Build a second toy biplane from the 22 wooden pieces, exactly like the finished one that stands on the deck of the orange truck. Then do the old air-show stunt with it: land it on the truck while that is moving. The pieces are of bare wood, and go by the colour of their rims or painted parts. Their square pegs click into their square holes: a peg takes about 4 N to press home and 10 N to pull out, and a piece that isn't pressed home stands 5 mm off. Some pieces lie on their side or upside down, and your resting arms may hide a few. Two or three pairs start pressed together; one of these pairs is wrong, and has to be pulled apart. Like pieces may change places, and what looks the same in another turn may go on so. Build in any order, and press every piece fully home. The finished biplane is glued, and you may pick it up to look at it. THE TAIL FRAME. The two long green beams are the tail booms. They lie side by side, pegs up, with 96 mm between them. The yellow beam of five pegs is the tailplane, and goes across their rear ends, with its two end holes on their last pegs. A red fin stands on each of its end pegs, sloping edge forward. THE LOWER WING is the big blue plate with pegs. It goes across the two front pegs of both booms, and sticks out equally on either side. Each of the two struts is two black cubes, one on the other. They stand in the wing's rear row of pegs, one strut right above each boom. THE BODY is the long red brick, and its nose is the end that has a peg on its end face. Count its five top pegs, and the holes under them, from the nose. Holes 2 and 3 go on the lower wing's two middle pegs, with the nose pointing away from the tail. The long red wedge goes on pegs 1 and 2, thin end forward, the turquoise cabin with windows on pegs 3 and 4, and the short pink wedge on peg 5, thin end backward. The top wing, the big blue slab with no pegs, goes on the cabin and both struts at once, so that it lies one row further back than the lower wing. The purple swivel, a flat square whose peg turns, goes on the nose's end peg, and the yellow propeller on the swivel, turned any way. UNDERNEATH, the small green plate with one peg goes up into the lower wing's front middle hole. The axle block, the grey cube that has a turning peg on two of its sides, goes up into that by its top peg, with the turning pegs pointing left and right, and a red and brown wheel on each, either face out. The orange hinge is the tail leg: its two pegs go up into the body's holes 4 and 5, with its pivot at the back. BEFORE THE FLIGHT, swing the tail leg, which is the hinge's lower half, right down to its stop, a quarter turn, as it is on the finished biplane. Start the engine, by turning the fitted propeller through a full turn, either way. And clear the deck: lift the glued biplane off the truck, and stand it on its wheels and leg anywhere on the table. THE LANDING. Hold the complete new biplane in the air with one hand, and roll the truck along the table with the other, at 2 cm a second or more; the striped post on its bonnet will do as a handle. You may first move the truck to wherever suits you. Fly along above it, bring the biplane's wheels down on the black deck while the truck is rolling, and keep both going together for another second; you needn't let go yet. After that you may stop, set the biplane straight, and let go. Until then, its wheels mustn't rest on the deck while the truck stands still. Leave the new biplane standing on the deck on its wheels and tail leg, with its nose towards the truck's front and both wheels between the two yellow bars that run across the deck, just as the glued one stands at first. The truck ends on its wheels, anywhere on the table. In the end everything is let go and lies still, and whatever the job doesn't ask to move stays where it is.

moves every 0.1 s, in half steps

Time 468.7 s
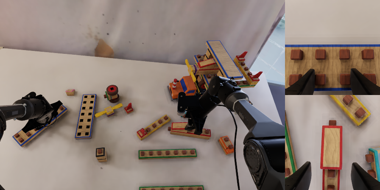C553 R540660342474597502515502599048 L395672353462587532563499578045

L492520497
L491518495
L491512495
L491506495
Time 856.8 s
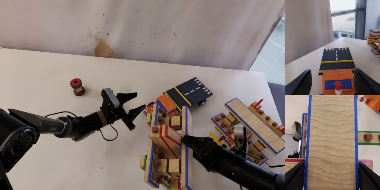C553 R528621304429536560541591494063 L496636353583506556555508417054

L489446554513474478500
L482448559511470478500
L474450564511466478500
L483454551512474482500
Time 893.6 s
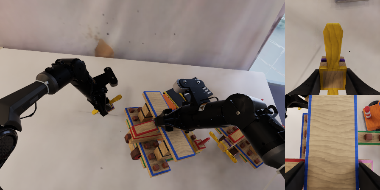C553 R514616319446577535584543534063 L466643350531594513542499409031

L537406414512508458490
L534408409514508458490
L531412405516506457490
L529416403518504455490
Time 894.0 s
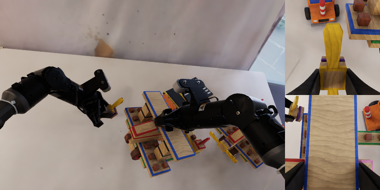C553 R514616319446577535584543534063 L471629334552583517538496407031

L525420402518504455490
L520430410519504459490
L517440419517502461490
L511452436516500470490
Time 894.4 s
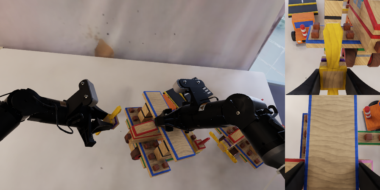C553 R514616319446577535584543534063 L474619319570568523535496406031

L510458438516500470490
L510462438516500470490
L509466444514500472490
L510472452512498472490
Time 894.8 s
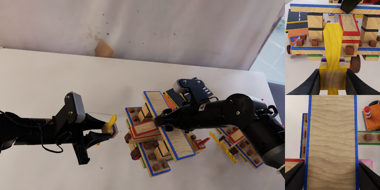C553 R514616319446577535584543534063 L475614309579554529536498407031

L510478458511498476490
L509482464511498478490
L507484475508500485490
L511490488505500489490
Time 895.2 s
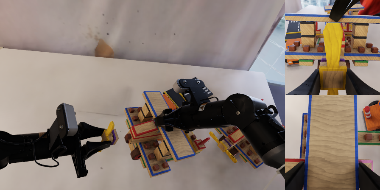C553 R514616319446577535584543534063 L476613304583545532537499407031

L516496498503500494490
L518500502
L519502504
L519504504
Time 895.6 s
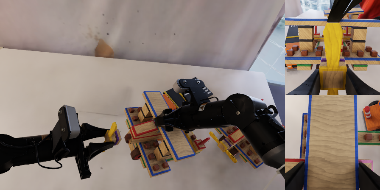C553 R514616319446577535584543534063 L478612304584542534537501407031

L519504504
L515504504
L508502503
L506500499
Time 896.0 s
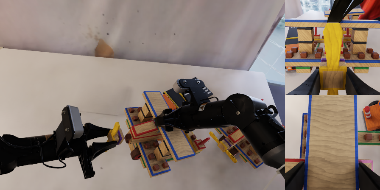C553 R514616319446577535584543534063 L479613304584542534537501407031

L504500499
L504500499
L504500499
L504498499
L504498499
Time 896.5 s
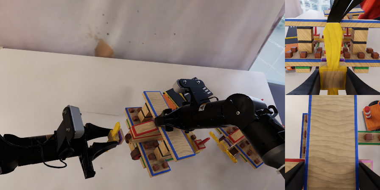C553 R514616319446577535584543534063 L479613305584542534537500407031

L502498500
L502496500
L502496500
L500496500
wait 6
L500506498503498504490
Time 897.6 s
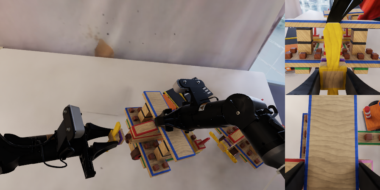C553 R514616319446577535584543534063 L480613304585542533537500407031

L501510496505498505490
L506514499505498505490
L509516505
L509516505
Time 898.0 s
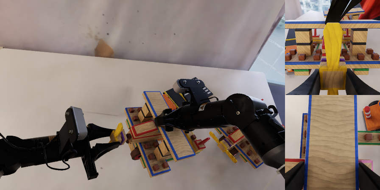C553 R514616319446577535584543534063 L481613304584542535537503407031

L506516503
L506514501
L504512501
L502512502
